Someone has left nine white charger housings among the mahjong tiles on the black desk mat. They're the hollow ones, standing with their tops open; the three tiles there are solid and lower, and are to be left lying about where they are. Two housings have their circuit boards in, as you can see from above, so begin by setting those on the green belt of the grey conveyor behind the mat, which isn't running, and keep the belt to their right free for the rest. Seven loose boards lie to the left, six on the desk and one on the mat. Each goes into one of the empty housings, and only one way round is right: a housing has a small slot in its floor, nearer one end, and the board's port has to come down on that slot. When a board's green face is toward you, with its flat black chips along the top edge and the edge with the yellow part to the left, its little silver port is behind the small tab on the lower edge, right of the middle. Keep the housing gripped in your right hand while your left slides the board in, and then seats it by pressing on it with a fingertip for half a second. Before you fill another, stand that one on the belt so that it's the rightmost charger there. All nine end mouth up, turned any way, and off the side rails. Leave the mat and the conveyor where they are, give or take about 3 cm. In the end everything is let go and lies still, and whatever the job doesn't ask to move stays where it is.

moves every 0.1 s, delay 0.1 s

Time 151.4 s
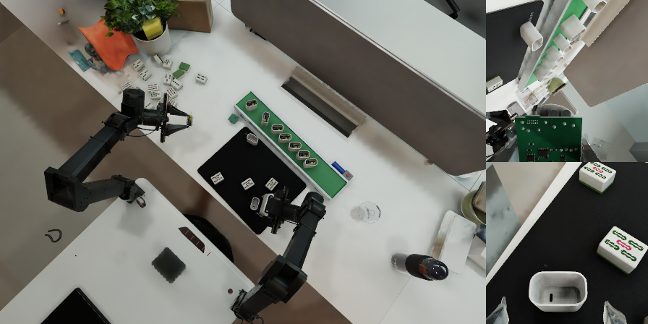C576 R519751271423559526531499595062 L455719343591540507521439577038

R498502496
R498502496
R498502496
R498502497
R498502497
R498502497
R499502497
R499502497
R498501497
R498501497
R499502497
R499502497
R498501497
R495507502499501502500
R491514506499502503500
R489518507
R488521506
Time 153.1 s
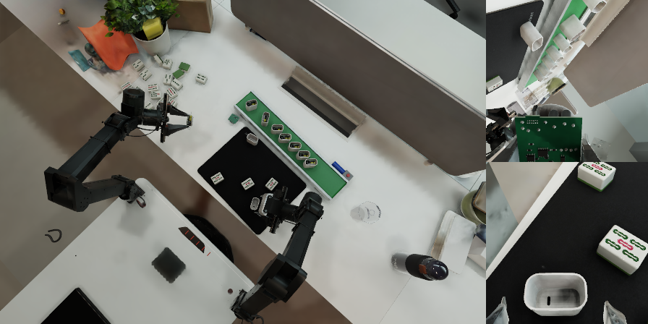C576 R517755272423558526532499595062 L455719343591540507521439577038

R490520504
R491520504
R494513501499500501472
R497507498498499500472
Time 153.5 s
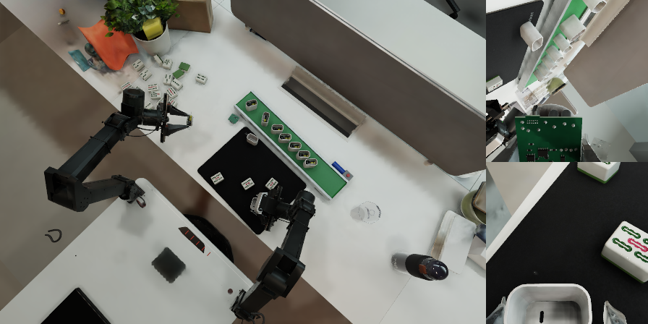C576 R514761273423558526532499595049 L455719343591540507521439577038

R499503497498500500486 L511495492496503497490
R499503497498500500489 L521491485492506495490
R498491497497500501489 L538486471484511493490
R498479498497501502489 L549483463478513493490
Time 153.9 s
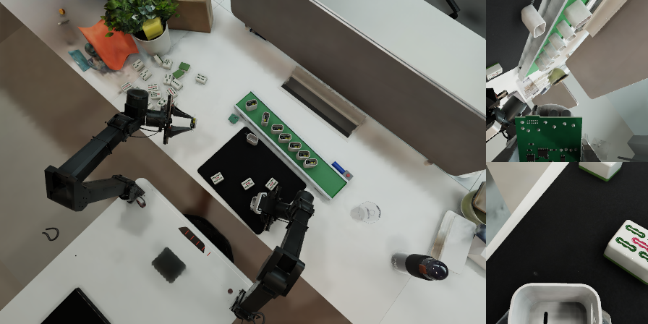C576 R514761273422557526532500595046 L462717337593536497524446581038

R496464513499505502490 L557478456474517494490
R494456528501510502490 L560477455472518496490
R490450542502514504490 L561477454470520500490
R489448548501517505490 L561477454470521502490
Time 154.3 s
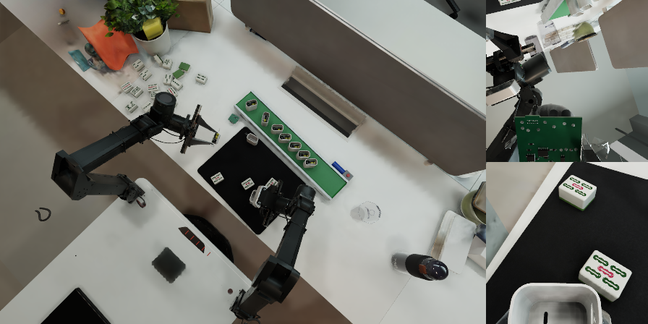C576 R512745282425557534541498591046 L485710319589525463543475587038

R491452548499519504490 L556482456474519505490
R494456546499519503490 L552487458478518506490
R497468536499515502490 L542498470487508504490
R499478527499512501490 L533508481495500502490
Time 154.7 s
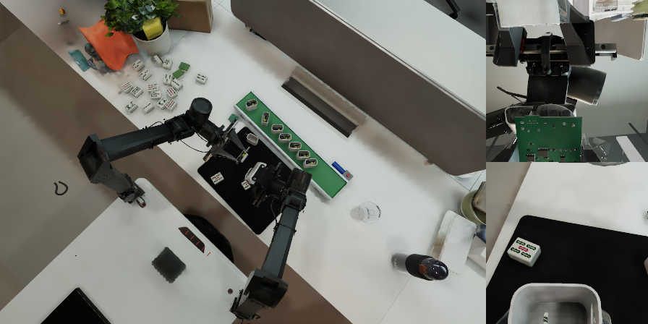C576 R508729299432554550558499581046 L505706303576516437563501578038

R499489513498507501490 L518506493499497501490
R499495505499503501490 L507503498500499501490
R500498501
R501498501
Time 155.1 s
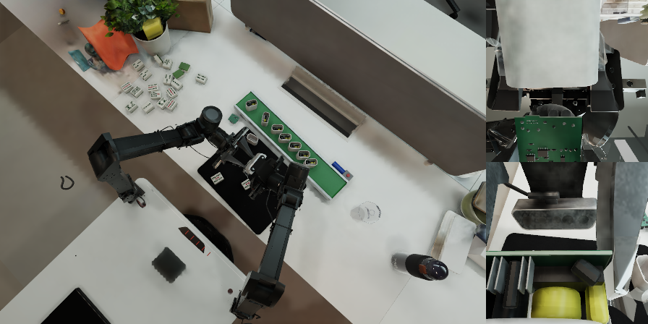C576 R508727301434554552563502578046 L509708301577516438562503578038

R501498501
R501498501
R501499501
R501498501
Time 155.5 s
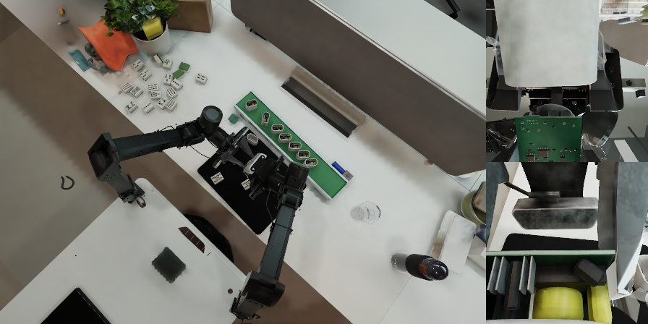C576 R508726301434554552563502578046 L510708301577516438562503578038

R501498501
R501498501
R501498501
R500498501
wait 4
R501500501 L500506501
R501501501 L501511501499500501490
L501513501
L500512500
L498511500
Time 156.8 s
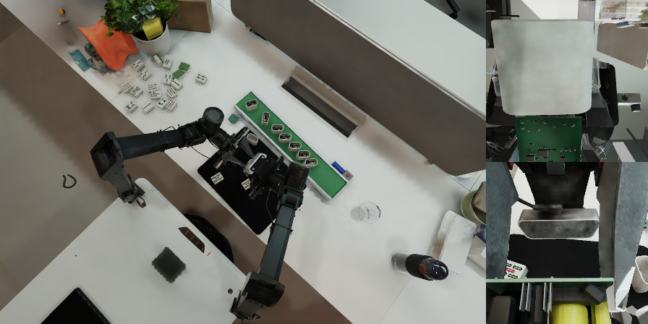C576 R508726302434553552563502578046 L510712301577517438562504578038

L497511501
L497511501
L497511501
L498507500
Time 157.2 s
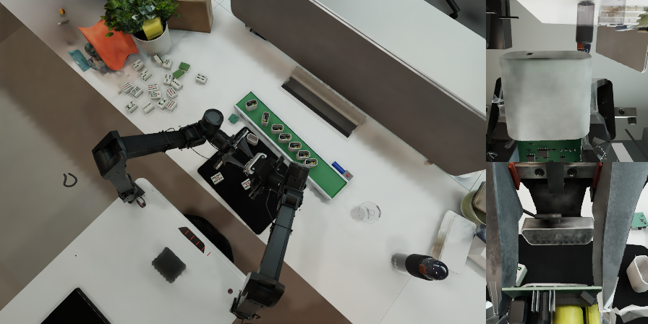C576 R508726302434554553563501578046 L510716302577517439561504579038

L498504499
L498501499
L498500499
L498501498
L498501498
L498500499
L498500499
L498500499
L498500499
L498500498
L498500498
L498500499
L498500498500502500514
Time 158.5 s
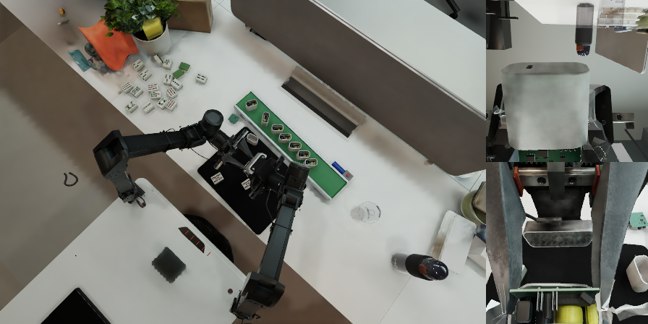C576 R508726302434554553563501578046 L509717302577517439561504579038

L498500498500502500514
L498500499500501500509
hold
R500502499499499499490 L499498500501500502500
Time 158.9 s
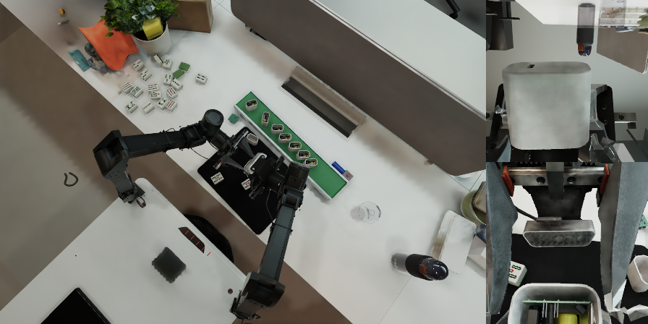C576 R508726302434554553563501578046 L509717302577517438562504578050

R501503498498499497490 L500496501503499504500
R502503498497499496490 L500494501504498506460
R502502498496498495490 L498494500505498506460
R502503498496498494490 L497496498506498507465
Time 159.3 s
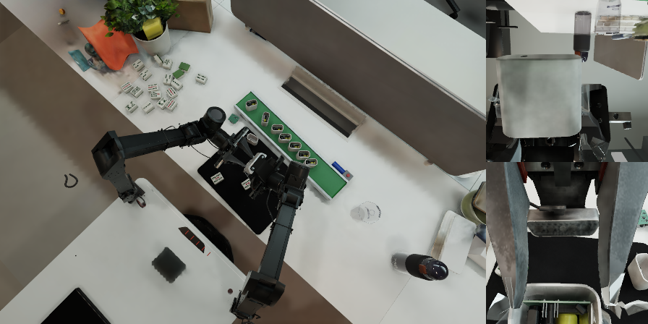C576 R508726302435556550562501579046 L510715303577524441560504580017

R501503497496497493490 L497498498507498509484
R502503498495497492490 L497499499508497510500
R502503497495497492490 L496500499509497511500
R502504496494496491490 L496502499509496513500
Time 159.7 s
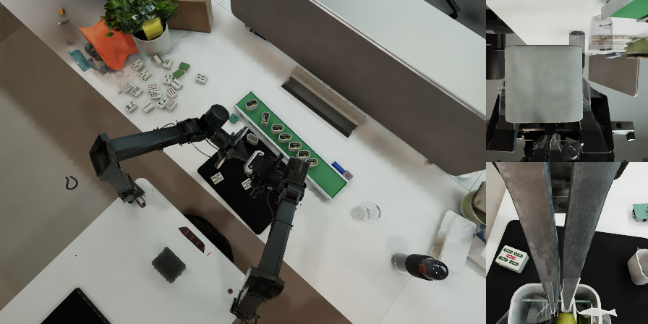C576 R509726301437563545558500581046 L510714303575539447557502582000

R503504496493495490490 L496504499510496515500
R503504496493495490490 L496506499510496516500
R502504494493495490490 L496509499510496517500
R502504495493496490490 L496511499508495517500
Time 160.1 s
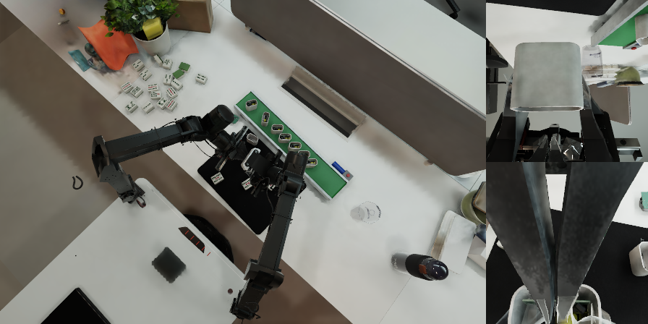C576 R510726301442572537553499585046 L510714303569559457553500585000

R502503495493496491490 L496510499507495516500
R501503496496498495490 L497506499503497509500
R501502497 L498504498500499504500
R501501499 L499502499
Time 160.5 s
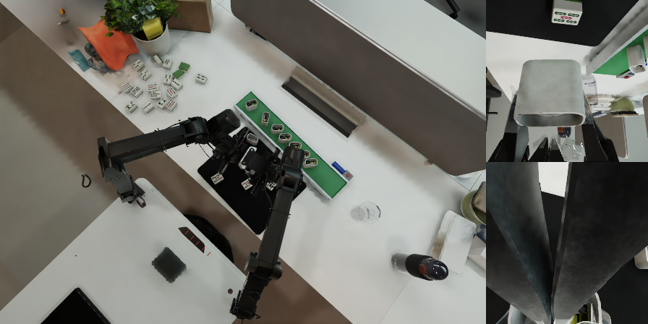C576 R510726301445577532550499587046 L509716302563569463550501587000

hold
R501503498
R501503498
R501502498
R501502498
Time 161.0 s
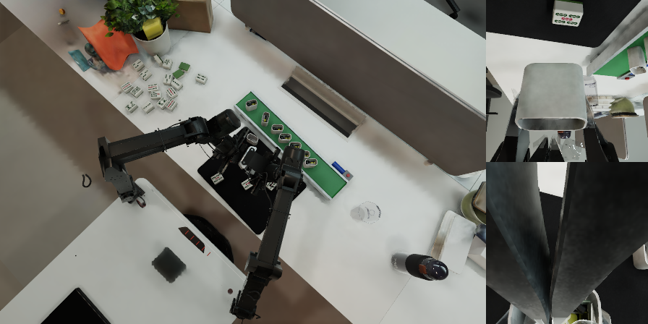C576 R510725301445577533550499587046 L509716302562569463550501587000

R501503498
R501503498
R501502498
R501502498
R501503498
R501503498
R501502498
R501502498 L501503499
R501501499499500499490 L502507499
L503510500501501501500
R501502498 L504510500
